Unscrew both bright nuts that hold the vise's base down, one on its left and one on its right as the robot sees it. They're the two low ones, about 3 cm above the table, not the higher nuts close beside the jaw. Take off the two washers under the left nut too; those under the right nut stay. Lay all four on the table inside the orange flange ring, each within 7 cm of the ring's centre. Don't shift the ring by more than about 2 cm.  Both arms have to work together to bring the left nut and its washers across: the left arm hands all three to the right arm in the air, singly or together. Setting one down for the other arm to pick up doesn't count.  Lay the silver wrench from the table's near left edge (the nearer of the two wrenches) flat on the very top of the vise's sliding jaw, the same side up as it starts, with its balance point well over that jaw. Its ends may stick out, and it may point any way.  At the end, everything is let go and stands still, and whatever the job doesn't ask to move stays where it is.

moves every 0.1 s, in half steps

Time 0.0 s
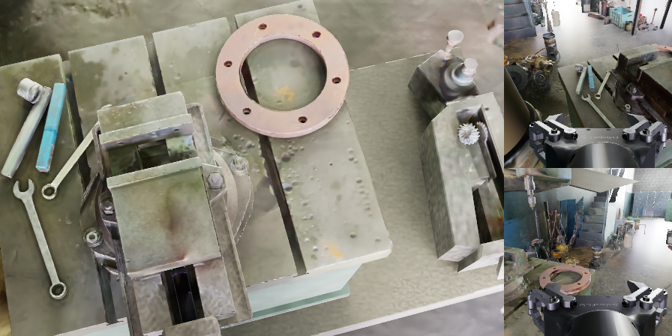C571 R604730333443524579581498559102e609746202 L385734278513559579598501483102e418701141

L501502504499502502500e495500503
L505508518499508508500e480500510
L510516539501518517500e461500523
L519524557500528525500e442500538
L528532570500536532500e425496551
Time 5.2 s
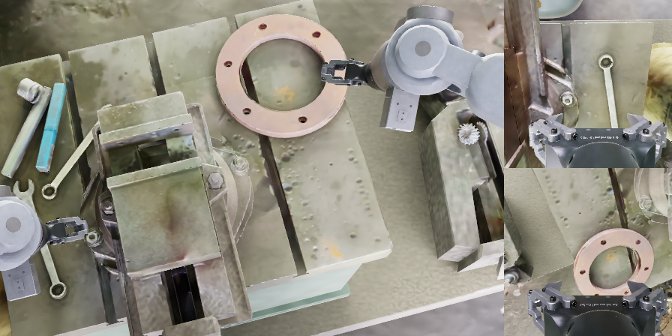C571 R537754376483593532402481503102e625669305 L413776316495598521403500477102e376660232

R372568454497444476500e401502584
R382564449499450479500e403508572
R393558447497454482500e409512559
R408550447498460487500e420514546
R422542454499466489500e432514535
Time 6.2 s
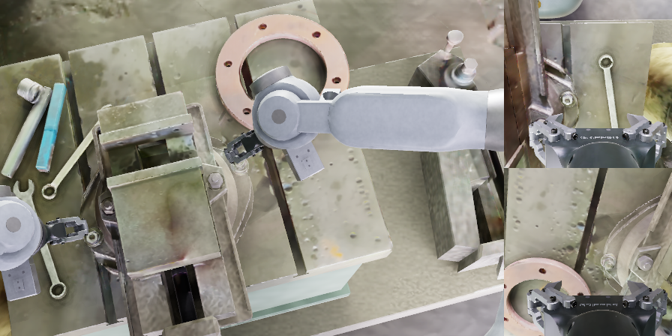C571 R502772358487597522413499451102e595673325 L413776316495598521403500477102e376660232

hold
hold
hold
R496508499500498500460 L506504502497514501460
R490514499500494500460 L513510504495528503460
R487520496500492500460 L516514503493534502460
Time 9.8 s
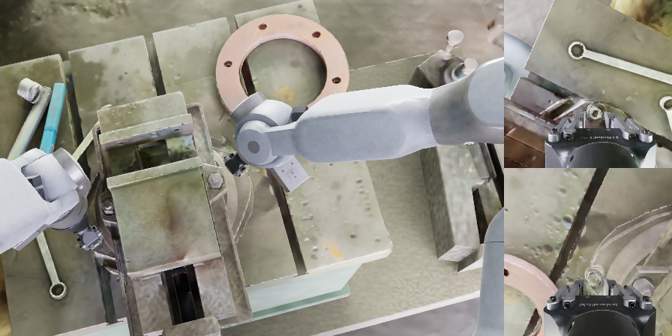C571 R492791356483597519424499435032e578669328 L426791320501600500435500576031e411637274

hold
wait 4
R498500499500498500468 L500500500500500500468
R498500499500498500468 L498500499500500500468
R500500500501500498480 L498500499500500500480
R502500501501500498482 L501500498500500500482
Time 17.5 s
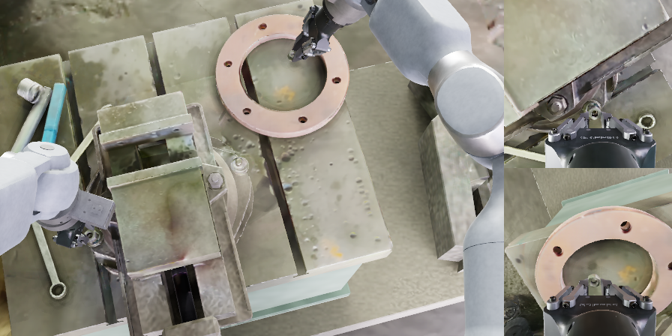C571 R519792412463593501498500400019e573688330 L426787320499600500469500405019e409636272

R496540499
R494528498
R495514503500500500517
R495506503500500500517
R494500500500500500514
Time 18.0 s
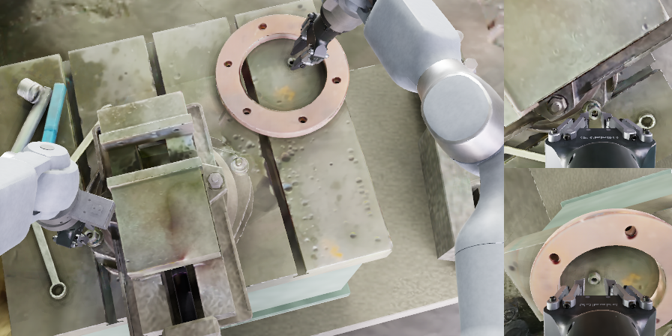C571 R519797412464593501498500400032e571692329 L426787320499600500469500405019e409636272

R496500499499500502505
R496478499
R498458499
R496430501503504505500e533432502
R490420499503510509500e549420497
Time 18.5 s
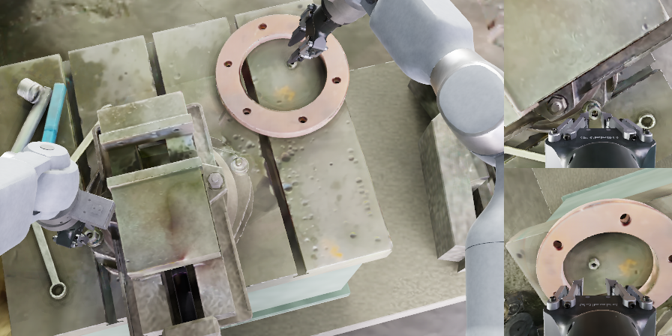C571 R517786412460592503495501400035e576685329 L426787320499600500469500405019e409636272

R492430493504516514500
R480442489505520523500
R476448484504520527500
R471446484504522527500
R471446486505522525500
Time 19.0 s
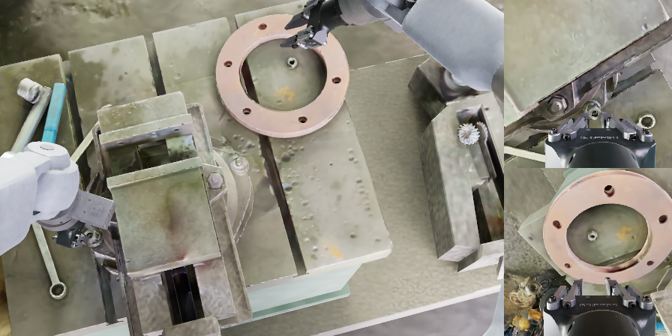C571 R513771412445582518474503404035e595674325 L426787320499600500469500405019e409636272

R471444484507522525500
R473446485507522525500
R474448483504520527500
R475452486503518522500
R478458489505516518500e531496481
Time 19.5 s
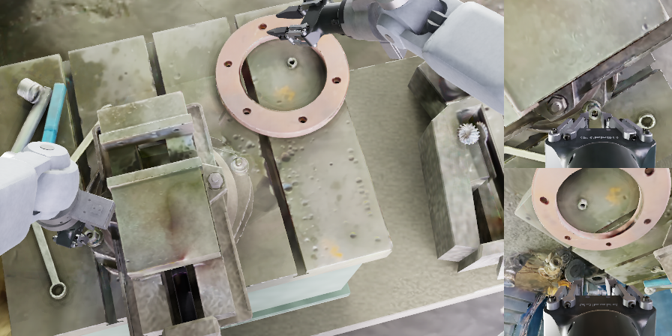C571 R507758411434567535454501411035e609674318 L426787320499600500469500405019e409636271

R486478491503508511500
R496496492
hold
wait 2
L504492499501504498490e493496489
L518468495501514490490e472490464
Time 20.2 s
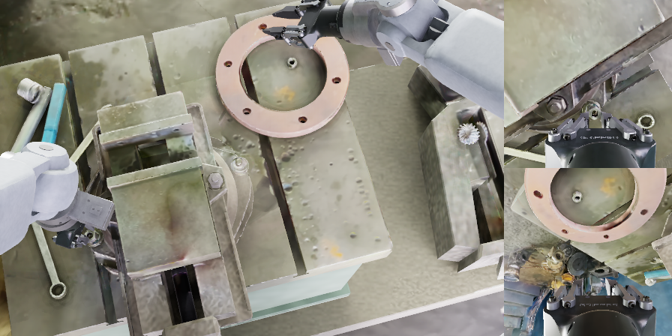C571 R506756410433564536453500412035e610673317 L427785319501600500466500406019e407636268

L533436490504530480490e449484431
L539410483507544477490e435486403
L533396475511554480490e428494386
L521392473515560486490e429508380
L504398476516560495490e435520382
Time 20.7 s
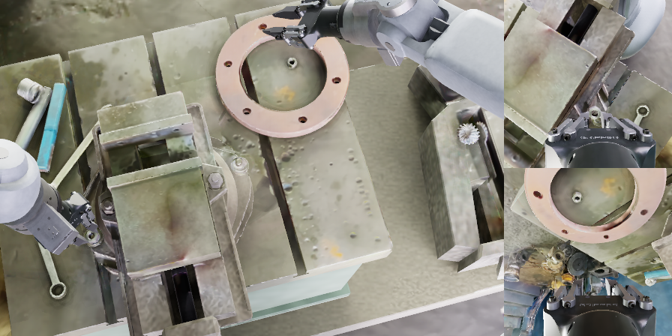C571 R506756409433564536453500412035e611673317 L433761313517599503428514432019e391635244

L489412482518554504490e449530399
L484432491517542506490e463530421
L489460496511524504490e478520451
L496484499506508502490e492508480
hold
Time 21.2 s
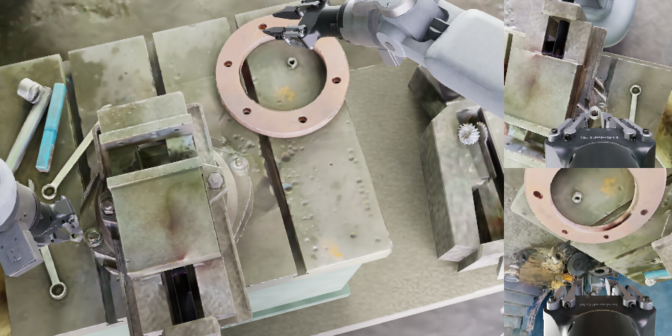C571 R506756409433564536453500412035e610673317 L430749311515598509413517454019e383640229

hold
hold
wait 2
R449494469500486500500e482498509
R331482380499454502500e443498532
R208466254499416504500e391500551
